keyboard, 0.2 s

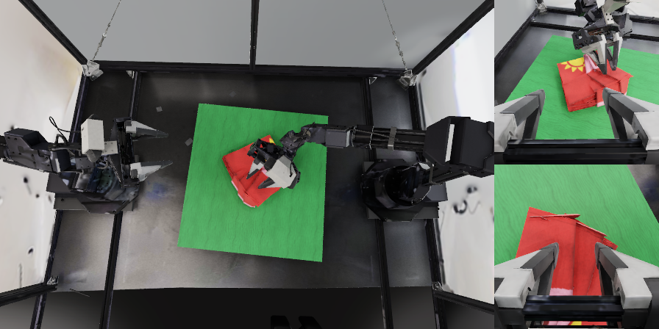R 28 801 140, -59 69 -42, -77 -32 55, 37. L -185 645 188, 92 34 19, 20 0 -98, 60. Camera 962, 1 97 23, 100 -1 0

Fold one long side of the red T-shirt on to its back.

R> f1
